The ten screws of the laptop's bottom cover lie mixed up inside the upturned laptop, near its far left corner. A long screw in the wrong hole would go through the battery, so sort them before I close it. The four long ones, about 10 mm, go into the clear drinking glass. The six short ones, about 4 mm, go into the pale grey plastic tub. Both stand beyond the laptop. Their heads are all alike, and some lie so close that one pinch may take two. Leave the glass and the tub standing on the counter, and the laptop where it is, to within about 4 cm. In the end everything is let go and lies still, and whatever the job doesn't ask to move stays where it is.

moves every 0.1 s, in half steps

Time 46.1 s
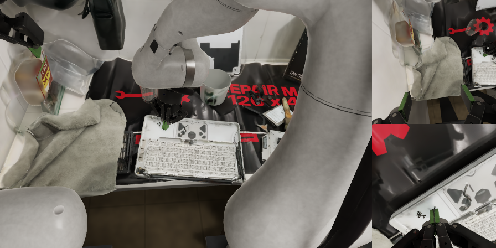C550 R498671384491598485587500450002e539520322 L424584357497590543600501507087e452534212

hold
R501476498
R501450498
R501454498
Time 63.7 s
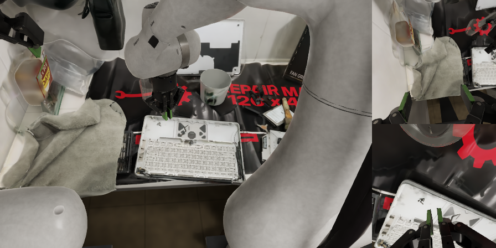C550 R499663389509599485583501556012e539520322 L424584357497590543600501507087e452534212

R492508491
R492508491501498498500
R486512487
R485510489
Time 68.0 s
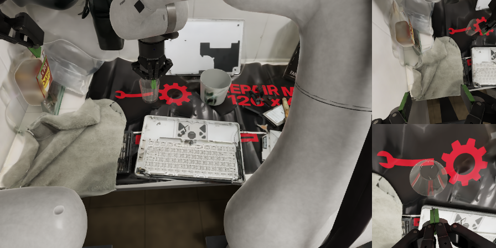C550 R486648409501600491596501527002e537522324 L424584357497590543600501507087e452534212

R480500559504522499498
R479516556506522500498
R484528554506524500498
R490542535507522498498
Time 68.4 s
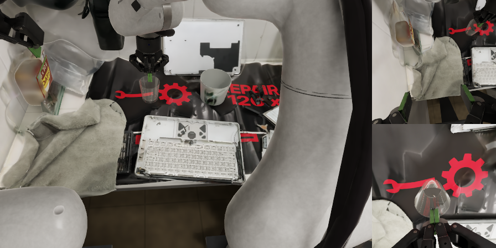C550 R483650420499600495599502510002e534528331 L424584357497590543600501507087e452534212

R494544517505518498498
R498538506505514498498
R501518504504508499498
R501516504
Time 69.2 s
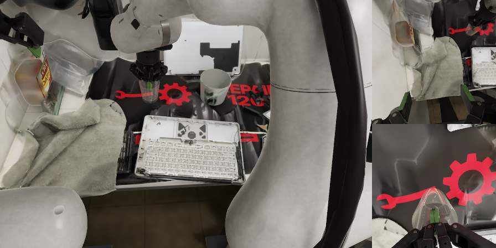C550 R482662422499600498600501498002e531532335 L424584357497590543600501507087e452534212

R501514504
R499516504503504499498
R499512504
R501506503
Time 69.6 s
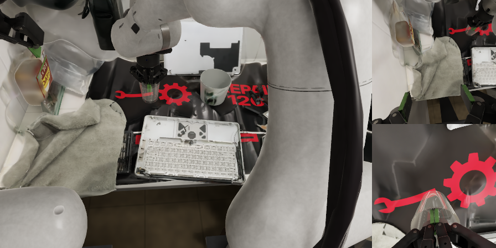C550 R482664422499600499600501496002e531534336 L424584357497590543600501507087e452534212

hold
hold
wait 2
R500500500500500500514
R500502500500500500511
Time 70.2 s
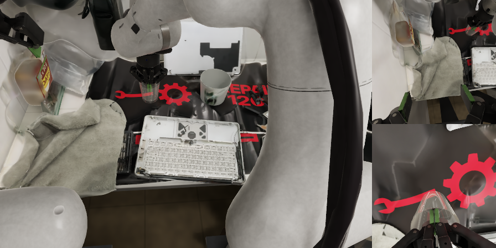C550 R482664422500600499600500496007e531534336 L424584357497590543600501507087e452534212

R500500500500500500510
R500498500
R501464498498506499500
R501432498496512501500
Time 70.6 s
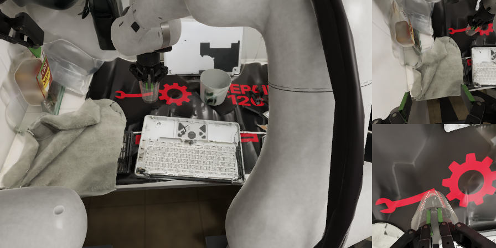C550 R482660423500600499600500493012e531532334 L424584357497590543600501507087e452534212

R503414480494520500500
R506424464493524502500
R511466444493524502500
R513488437493524502500
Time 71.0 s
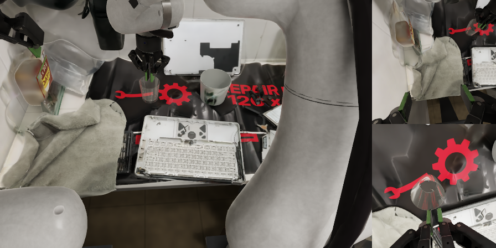C550 R483647415499600494597500476013e534524326 L424584357497590543600501507087e452534212

R514512435493524502500
R510518440494524504500
R511528443494524504500
R512534445495524502500
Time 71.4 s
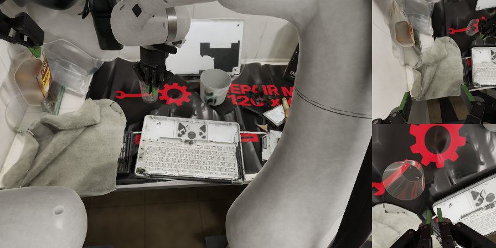C550 R486652402496599490591500459013e536521321 L424584357497590543600501507087e452534212

R509538448495524502500
R506540451494524504500
R506538458496522505500
R505534466496518505500
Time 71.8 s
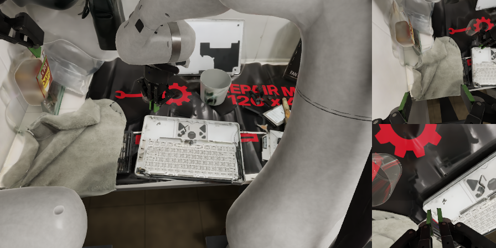C550 R488660393492599487583500444013e536520320 L424584357497590543600501507087e452534212

R503526472497514503500
R501512484499508502500
R500512487499504502500
R501512485499504502500
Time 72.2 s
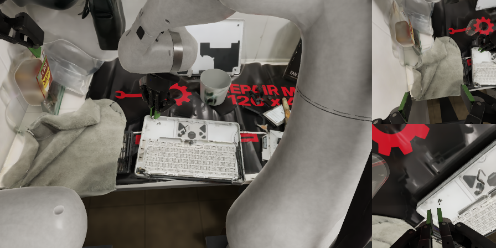C550 R489663389490599486580500440013e536520320 L424584357497590543600501507087e452534212

R501514484499504502500
R502512488499504502500
R499510489
R499510491499504502500
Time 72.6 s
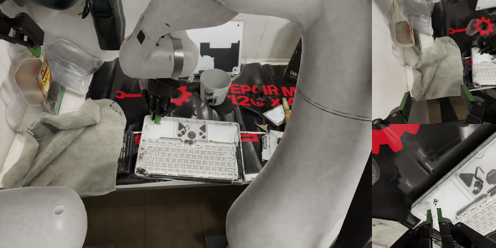C550 R489666387489598486578500438013e536520320 L424584357497590543600501507087e452534212

R499512489
R501512490499504502500
R499506496
hold
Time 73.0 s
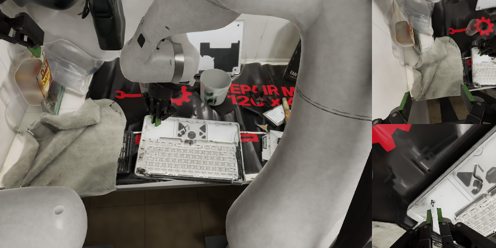C550 R490667385489598486577500436013e536520321 L424584357497590543600501507087e452534212

hold
hold
hold
hold
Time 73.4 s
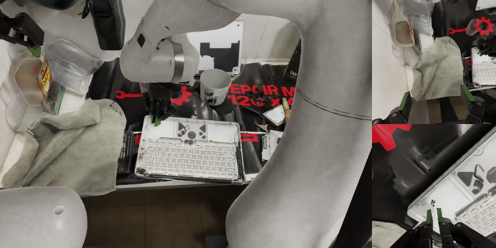C550 R489667386488598486577500436013e536520321 L424584357497590543600501507087e452534212

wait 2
R500506500
R499512502
R497516501
R497512501
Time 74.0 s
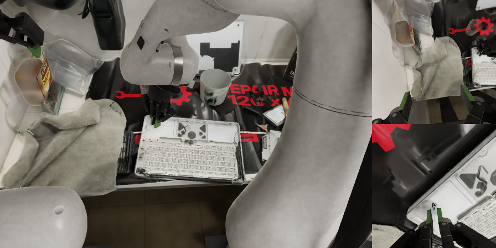C550 R489670386488598486577500436013e535521322 L424584357497590543600501507087e452534212

R500508500
R500504500
R500504500
hold
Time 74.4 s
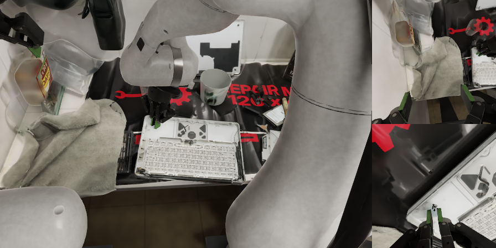C550 R489671386488598486577500436013e535522323 L424584357497590543600501507087e452534212

hold
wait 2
R500502500500500500487
R500502500500500500487
R500502500500500500489
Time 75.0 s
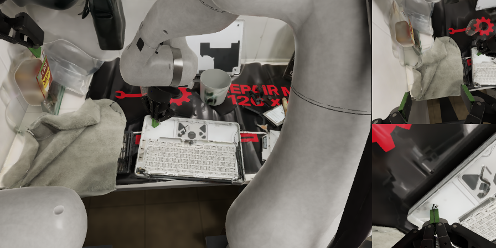C550 R489671386488598486577500436002e535522323 L424584357497590543600501507087e452534212

hold
R503476499
R503450499
R503454499
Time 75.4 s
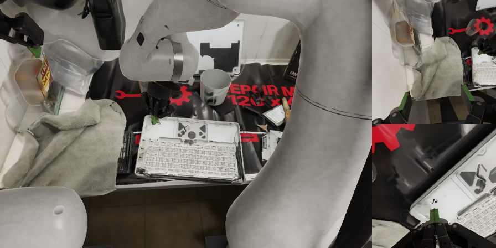C550 R489665386488598486577501436002e536520321 L424584357497590543600501507087e452534212

R504480495
R503508497
R502504501
R501494503
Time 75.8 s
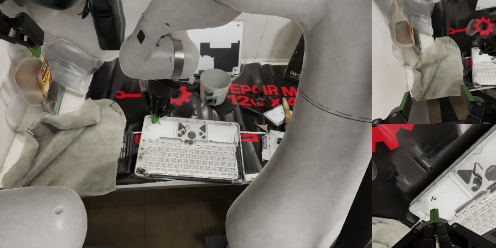C550 R489665386488598486577500436002e536520319 L424584357497590543600501507087e452534212

R502494501
hold
hold
hold
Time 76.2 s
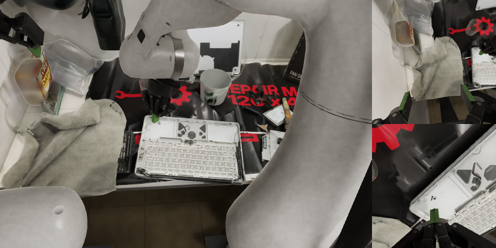C550 R489664386488598486577500436002e537519319 L424584357497590543600501507087e452534212

hold
R520488515503502499498
R540476533503506497498
R553468542503508497498
R550470538501508496498
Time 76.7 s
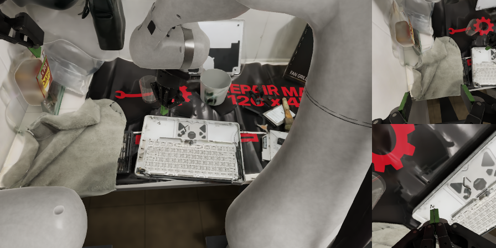C550 R496660391489599488574500433002e539518317 L424584357497590543600501507087e452534212

R546472539503508497498
R546472539503508497498
R548470538503508499498
R548472538501508496498
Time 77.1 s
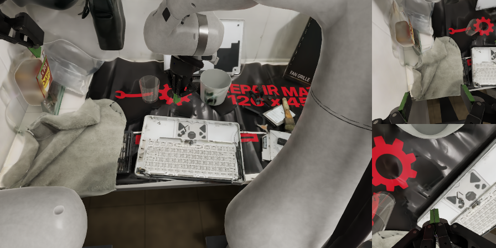C550 R507654400491599491569500428002e542517316 L424584357497590543600501507087e452534212

R548472540501506496498
R546472539503508497498
R548472540503508499498
R550474538503508497498
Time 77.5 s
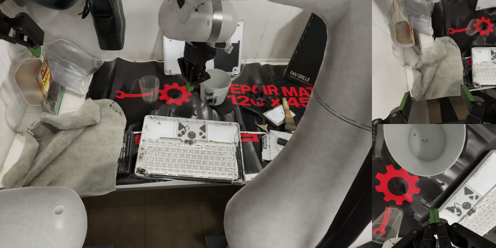C550 R518648409492600494565500424002e545516316 L424584357497590543600501507087e452534212

R550478540501506496498
R549484542501508496498
R551492543501508496498
R552498545503508497498
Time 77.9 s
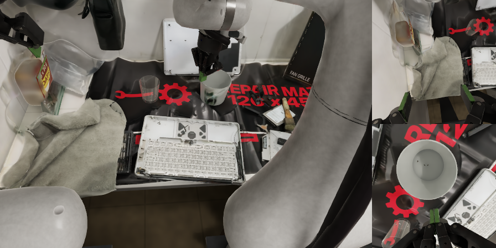C550 R528644417495600496560500420002e546517319 L424584357497590543600501507087e452534212

R551508543503508497498
R548516544501508496498
R538538536501506496498
R528554529503506497498
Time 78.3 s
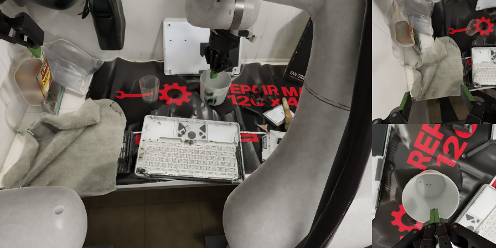C550 R537647424497600497556499417002e547520324 L424584357497590543600501507087e452534212

R515562518503506497498
R507552511503506499498
R502540507503506499498
R501520504
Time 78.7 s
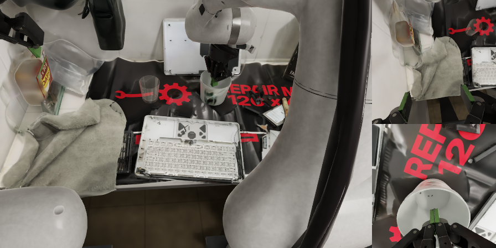C550 R540659427499600499552500415002e546525330 L424584357497590543600501507087e452534212

R501520503
R503520503
R502526505
R501522504
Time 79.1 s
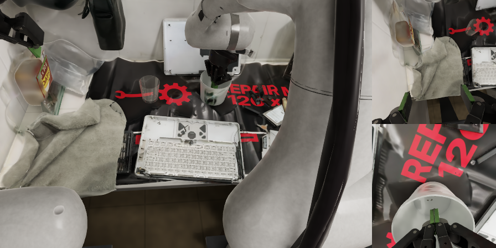C550 R540662427499600499552500414002e546526332 L424584357497590543600501507087e452534212

R501514504500502500498
R501514504
R501518504
R501518504
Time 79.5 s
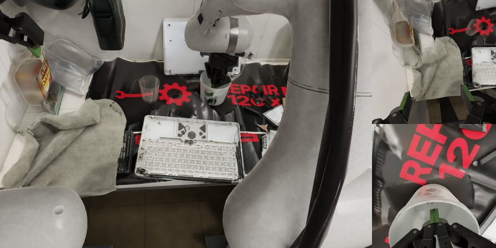C550 R541666427500600499551499414002e545528334 L424584357497590543600501507087e452534212

R499510504
R499502504
hold
hold
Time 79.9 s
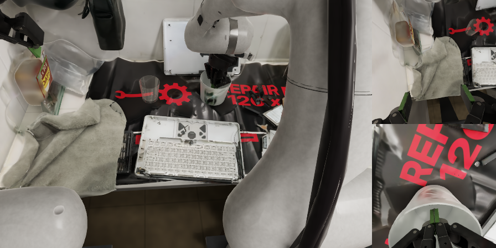C550 R541666427500600499551499414002e545528335 L424584357497590543600501507087e452534212

hold
R500502500500500500514
R499502502500500500511
R499500502502500501510
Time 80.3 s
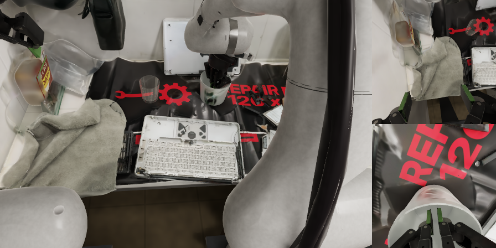C550 R541666427500600499551499414012e545528335 L424584357497590543600501507087e452534212

hold
R496462494499502502500
R491424490497506501500
R481392483497508503500
